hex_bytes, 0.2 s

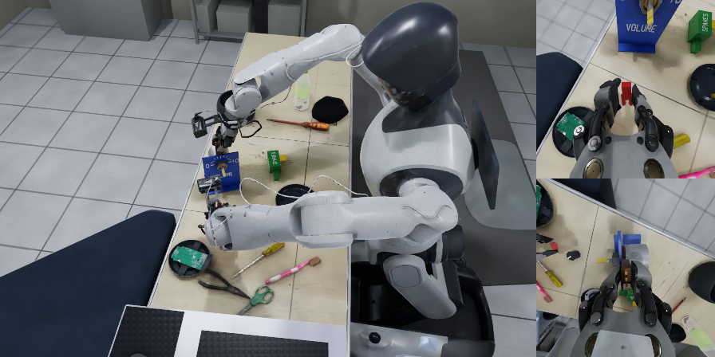R -155 933 932, -39 92 -5, -24 -5 97, 15. L -146 1012 744, -19 63 75, 96 -5 28, 17. Camera 1122, 1 76 65, 100 -1 0

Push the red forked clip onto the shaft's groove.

800800800800800800FFF89D7FF8447E59196A9FFF
